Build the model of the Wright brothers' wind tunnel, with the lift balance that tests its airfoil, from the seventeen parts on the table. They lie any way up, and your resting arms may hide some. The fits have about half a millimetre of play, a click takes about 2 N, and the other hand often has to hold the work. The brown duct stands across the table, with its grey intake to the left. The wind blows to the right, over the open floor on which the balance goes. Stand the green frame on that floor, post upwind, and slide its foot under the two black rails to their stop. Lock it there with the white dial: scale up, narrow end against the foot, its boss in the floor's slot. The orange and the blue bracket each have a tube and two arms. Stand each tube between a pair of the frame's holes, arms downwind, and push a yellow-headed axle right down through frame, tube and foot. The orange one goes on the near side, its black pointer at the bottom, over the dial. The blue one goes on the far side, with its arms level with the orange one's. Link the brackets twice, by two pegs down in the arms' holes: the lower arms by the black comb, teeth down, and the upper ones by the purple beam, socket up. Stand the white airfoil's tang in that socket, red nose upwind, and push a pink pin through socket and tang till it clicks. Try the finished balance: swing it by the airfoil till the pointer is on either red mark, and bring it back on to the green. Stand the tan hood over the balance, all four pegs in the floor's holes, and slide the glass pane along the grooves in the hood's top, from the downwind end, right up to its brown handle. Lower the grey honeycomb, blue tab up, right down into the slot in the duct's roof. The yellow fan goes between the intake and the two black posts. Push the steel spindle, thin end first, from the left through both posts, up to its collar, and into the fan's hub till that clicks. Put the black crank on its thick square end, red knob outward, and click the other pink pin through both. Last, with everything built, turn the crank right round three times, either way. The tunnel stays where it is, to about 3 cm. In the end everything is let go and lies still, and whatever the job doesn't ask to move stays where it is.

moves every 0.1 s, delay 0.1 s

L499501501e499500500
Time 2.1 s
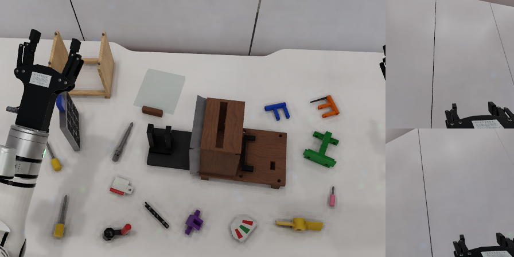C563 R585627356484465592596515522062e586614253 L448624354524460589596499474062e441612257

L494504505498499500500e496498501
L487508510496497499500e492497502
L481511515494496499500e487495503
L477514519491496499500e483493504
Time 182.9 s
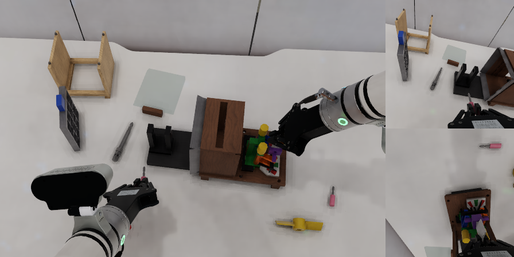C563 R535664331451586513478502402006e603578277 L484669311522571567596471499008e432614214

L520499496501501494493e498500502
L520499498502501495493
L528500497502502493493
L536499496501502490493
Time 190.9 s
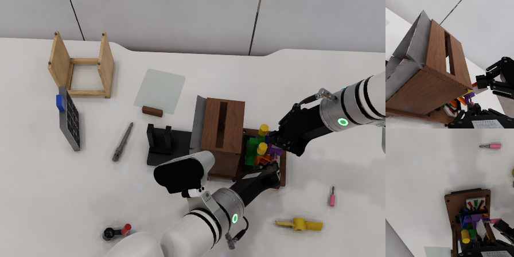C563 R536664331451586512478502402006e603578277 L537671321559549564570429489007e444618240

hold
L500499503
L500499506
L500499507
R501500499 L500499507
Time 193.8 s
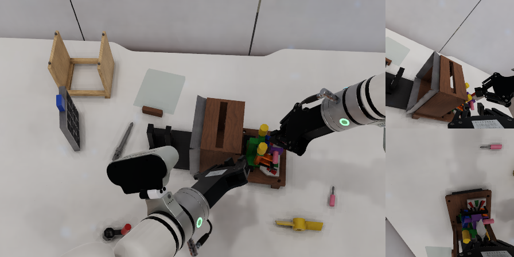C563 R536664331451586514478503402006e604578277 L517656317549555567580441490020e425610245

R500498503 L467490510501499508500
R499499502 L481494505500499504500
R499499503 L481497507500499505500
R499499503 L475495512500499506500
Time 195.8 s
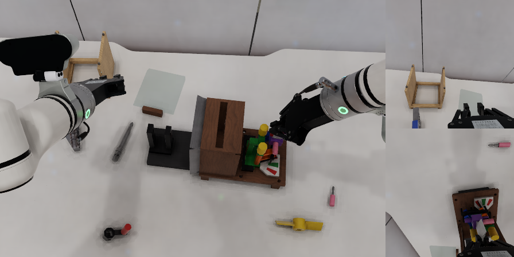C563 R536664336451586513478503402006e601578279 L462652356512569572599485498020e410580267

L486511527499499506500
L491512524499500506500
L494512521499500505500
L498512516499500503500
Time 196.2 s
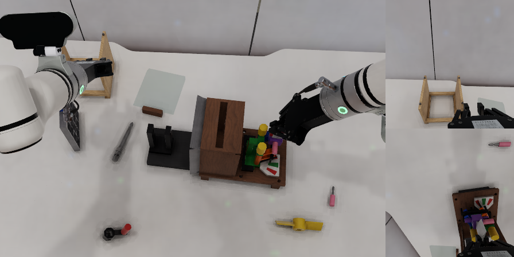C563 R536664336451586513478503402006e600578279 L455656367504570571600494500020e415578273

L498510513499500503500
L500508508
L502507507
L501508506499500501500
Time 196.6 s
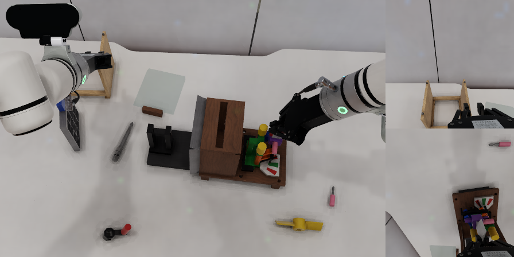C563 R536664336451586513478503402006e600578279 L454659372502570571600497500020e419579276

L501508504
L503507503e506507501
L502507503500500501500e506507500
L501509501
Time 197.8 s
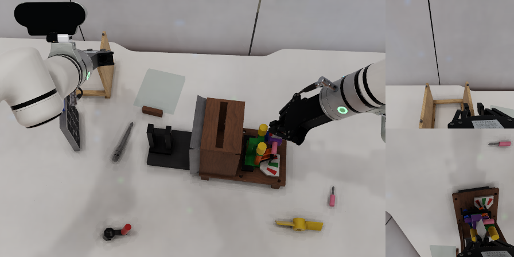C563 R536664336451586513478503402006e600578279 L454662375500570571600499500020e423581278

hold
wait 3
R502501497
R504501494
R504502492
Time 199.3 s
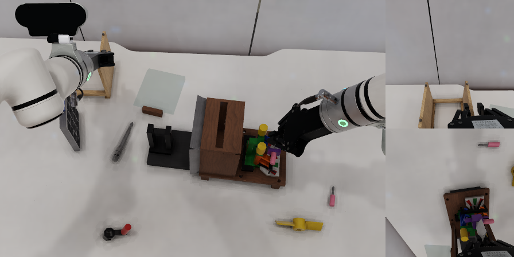C563 R535664330451586514478503403006e605577276 L454663375501571571600499500020e423581278

R503502499
R503502499
R503502499
R502501499
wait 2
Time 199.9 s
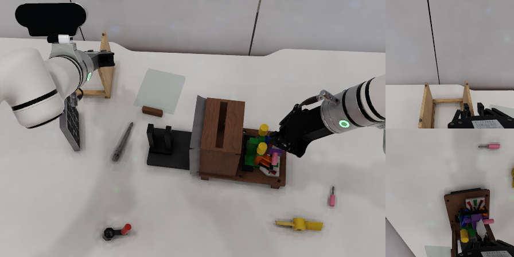C563 R536664330451586514478503403006e604578276 L454663375501571571600499500020e423581278

hold
R501501502
R501501505
R501500507
R501500507
R500500504
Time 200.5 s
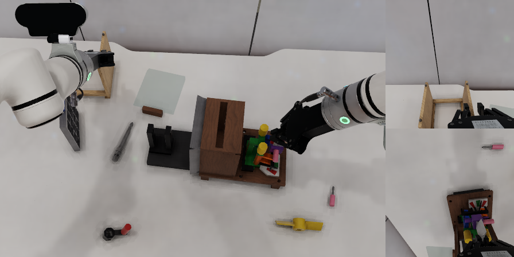C563 R536664333451586514478503402006e603578277 L454663375501571571600499500020e423581278

hold
hold
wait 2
R500499502
R500499502
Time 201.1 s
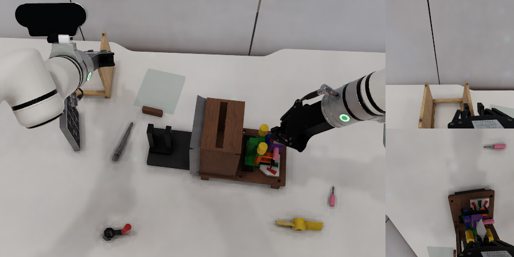C563 R536664333451586513478503402006e603578277 L454663375501571571600499500020e423581278

hold
hold
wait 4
R500500501500500500514
R500499501500500500509
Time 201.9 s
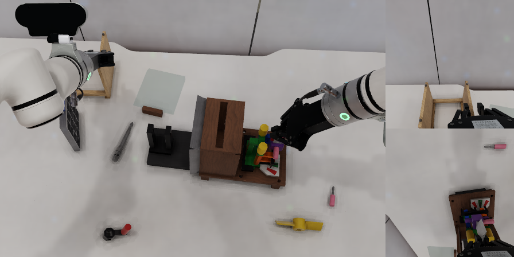C563 R537664334451586513478503402008e603578278 L454663375501571571600499500020e423581278

R500499500500500500505
hold
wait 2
L501505503
L503509507
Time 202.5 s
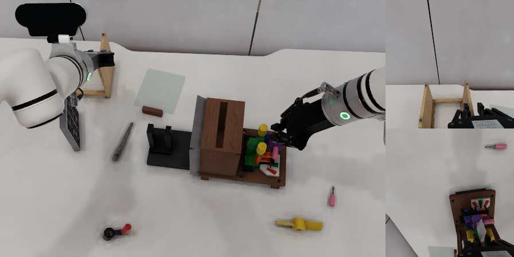C563 R537664334451586513478503402014e603578278 L453663376500570571600499500020e424582279

L504511508
L504509508
L503506506
L503504505
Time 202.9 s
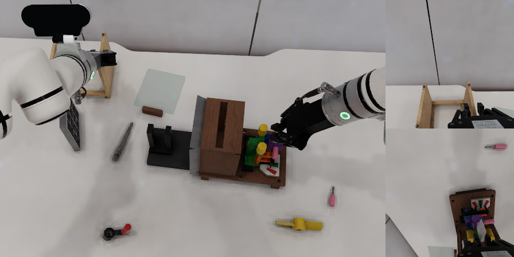C563 R537664334451586513478503402014e603578278 L454667379500571571600499500020e428584280

L502504505
L501505505
L502505504
L503503503
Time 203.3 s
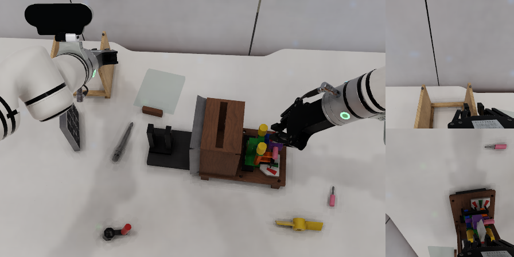C563 R537664334451586513478503402014e603578278 L454669381500571571600499500020e431584281

L502502501
L501501501
L500501501499500500494
L501500501499500500494
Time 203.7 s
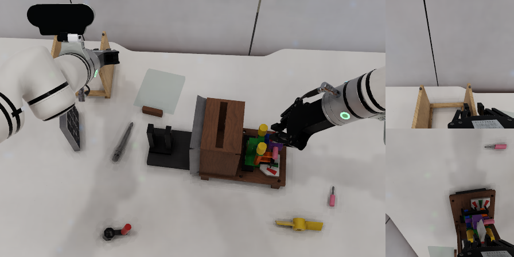C563 R537664334451586513478503402014e603578278 L454670381500571570600499500018e432585281

L500498501500500500481
L498499500500500500484
L498499500500500500494
L498500500500500500495
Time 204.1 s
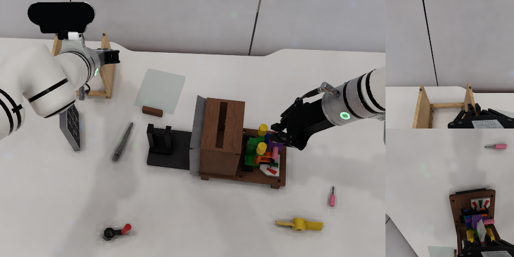C563 R537664334451586513478503402014e603578278 L454669382501571570600499500006e432584282

L498500499500500500495
hold
hold
hold
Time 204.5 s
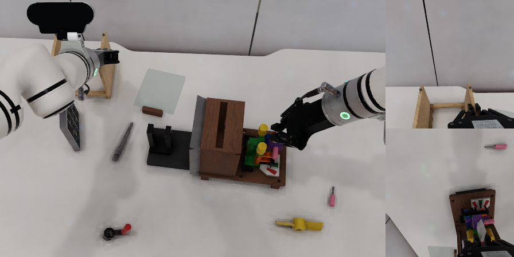C563 R537664334451586513478503402014e603578278 L454669382501571570600499500006e431584281

hold
L500487500502499498495
L501475500503498496495
L501467503505496492495
L500464504507493488495
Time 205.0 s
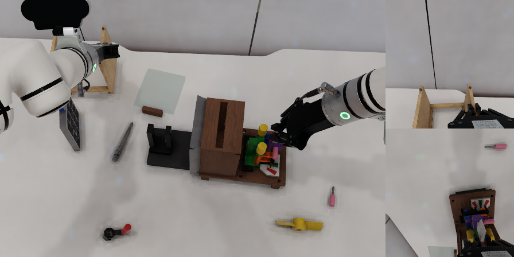C563 R537664334451586513478503402014e603578278 L456661382504568573599490504006e427583280

L499478501505496493495
R506490498 L500479497505496492495
R512479496 L505469495507494486495
R510476496497506505513 L507466490507494485495
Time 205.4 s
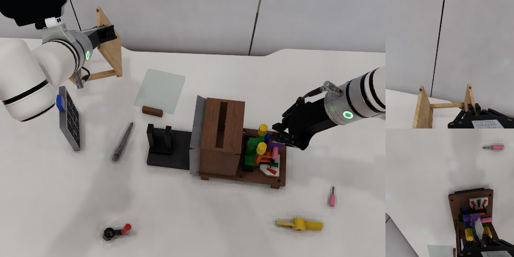C563 R538660333451586513478502402014e605576276 L458648382509559581596472510006e420584274

R503478495494512510513 L505470485506494485495
R499481493493513512508 L508472481507495484495
R496481493492512512500 L508474477506495484495
R494482494492512512500 L509480473505496484495
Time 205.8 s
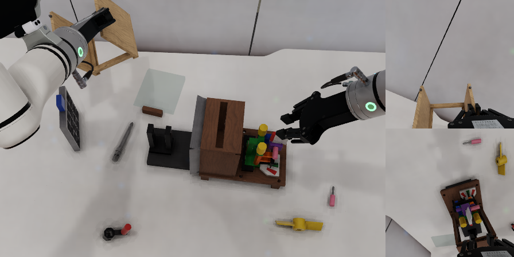C563 R538650330440579514462487408026e611575272 L462634375514547587585449513006e415591263

R493483494492511512500 L509481474505496484495
R496490496495507507500 L506491482503498490495
R495491495494506507500 L507491480503498489495
R491486495492509510500 L510484474505497484495
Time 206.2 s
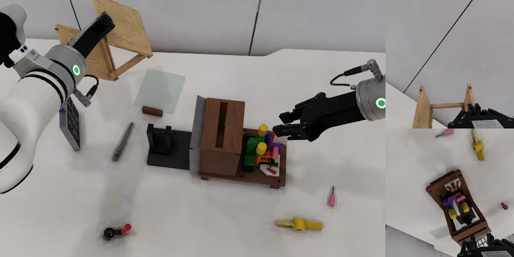C563 R534645328431571514454472416026e614575269 L465627367518537591573433513006e414599251

R495490496494507507500 L509491480503499489495
R493490496494506507500 L506494479502499489495
R489487495491508510500 L509487472504499484495
R492491496494505507500 L508493478503499488495e514518465
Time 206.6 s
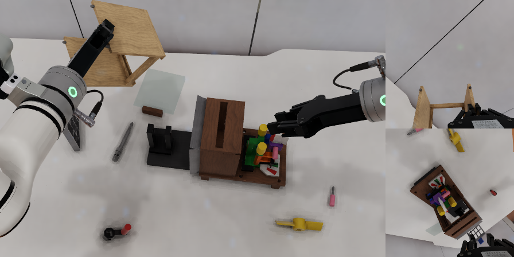C563 R531639326425564514449456426026e616577267 L469622356523528593559420509006e417606238

R492492495494505507500 L505497478503499488495e518516462
R488487494491508511500 L510492471504499484495
R491491495493505508500 L507495477502499488495
R491492496493505508500 L505497477502500487495
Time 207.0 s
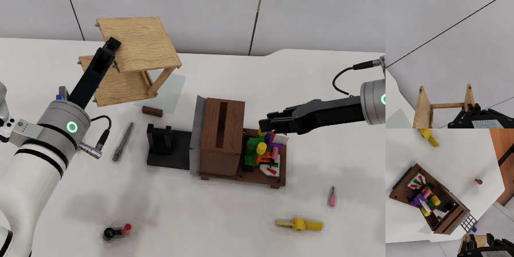C563 R527635324419557514449444435026e617578265 L472620347526520595545411506006e424611222

R487488496490507510500 L508496470504501484495
R490492496493504507500 L505498477503500488495
R489491497493504508500 L502501478502499488495
R487489496489506511500 L506501470503501484495
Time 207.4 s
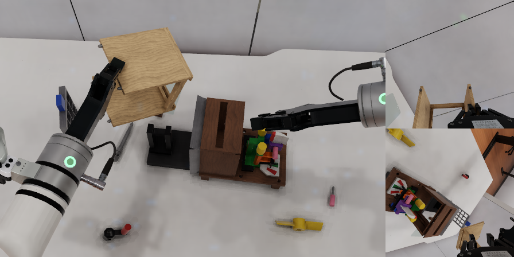C563 R523631322414549514452430447026e617581264 L475619337530509595527404501006e432612208

R491493497493504507500 L503501478502500488495
R490493497492504507500 L500503478502500488495
R485490496489505511500 L505503470504503484495
R488493497493503508500 L502505478502501489495
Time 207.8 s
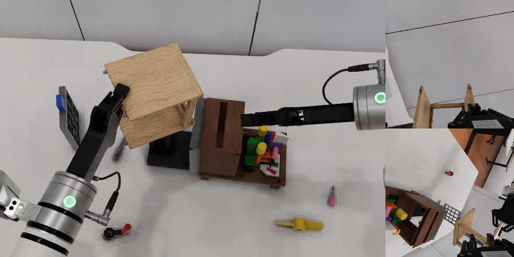C563 R518626320409539513459417461026e616583263 L478621326534498594507400496006e438610198

R489495497492504507500 L501506479502501488495
R486492498489504509500 L504506474503503485495e498495494
R488494497492502508500 L501507480501502489495e494496497
R489496498493502507500e493513498 L499504485502502491495
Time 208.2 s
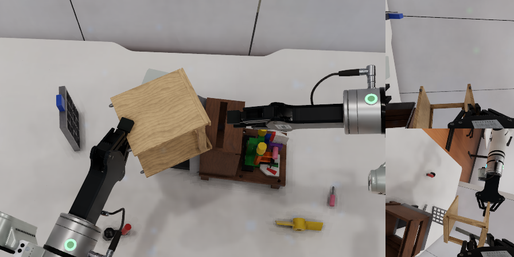C563 R513624319406531513466410474026e614587262 L478624317535491593491401494006e439608194

R488496498491503508500 L502506484502503491495
R488498497492502507500 L502506486502503492495
R491498498494501505500 L502501490502502494495
R492500499496501503500 L502499496501501496495
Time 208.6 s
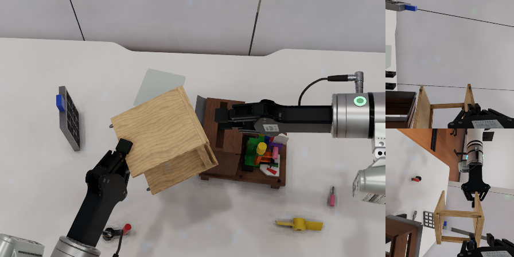C563 R509622318404524513474405485026e612591262 L479628311537485592480402492006e438607195

R492501500497501502500 L502497500e494501504
R492501500498500502500 L501497501e493500504
R492500500498500502500 L500497500
R492501500497500502500 L501497500
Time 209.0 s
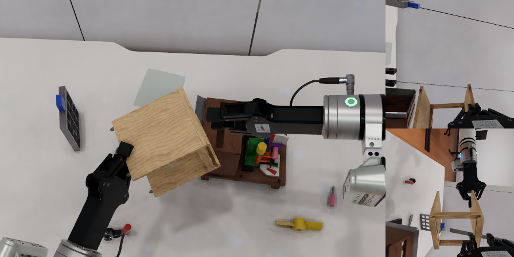C563 R506622318403522513477403488026e610593262 L479628311536484592478403492006e437608195

R492501500498500502500 L501497500
R494501500498500501500 L501497500
R497501500
hold
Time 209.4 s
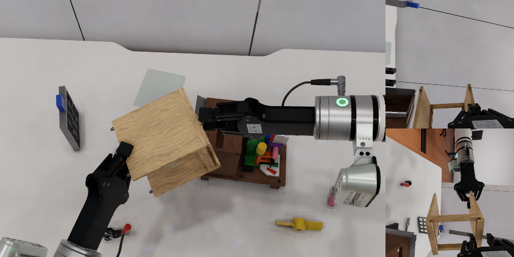C563 R504622318403520512478403491026e609594263 L479627311537484592478403492006e437608195

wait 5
R494500501501501500500
R490500501
R491500499
R492501500
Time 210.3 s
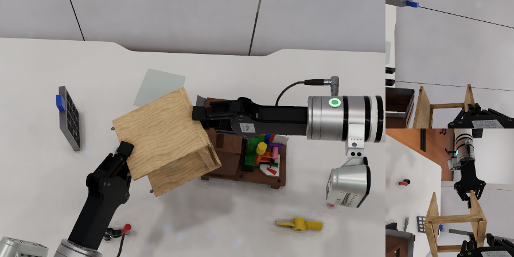C563 R501622319403520514478403491026e608594263 L479627311537484592478403491006e437608195

R492501501
R495501500
R496502501
R494502501
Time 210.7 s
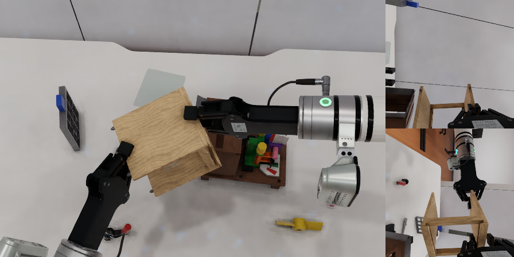C563 R499622319403520514478403491026e606595264 L479627311537484592478403491006e437608195

R495501501
R497501500
hold
R499501500500500500493
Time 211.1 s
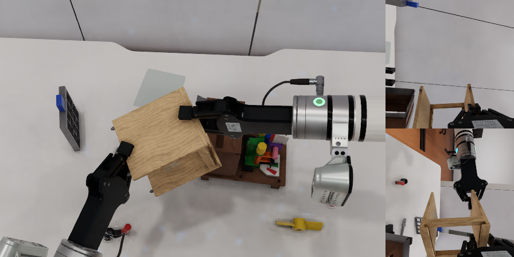C563 R497623319403520513479403491026e605595265 L479627311537484592478403491006e437608195

R499501500500500500493
R500500500500500500476
R502500500500500500479
R502500500500500500489
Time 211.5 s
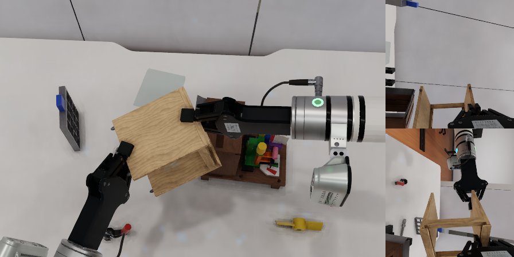C563 R497623319403520513479403491012e605595265 L479627311537484592478403491006e437608195

R501500500500500500489
R501500500501500500489
hold
hold
hold
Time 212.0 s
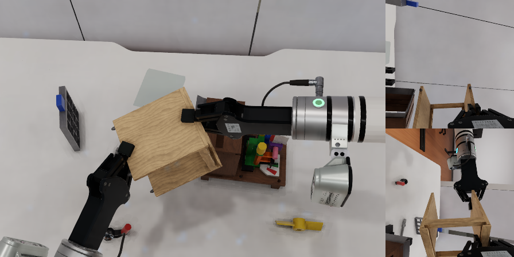C563 R497623319403520513479403491012e605595265 L480627311537484591478403491006e437608195

hold
L499501500500500500514
L499501500500500500510
L499501500500500501506
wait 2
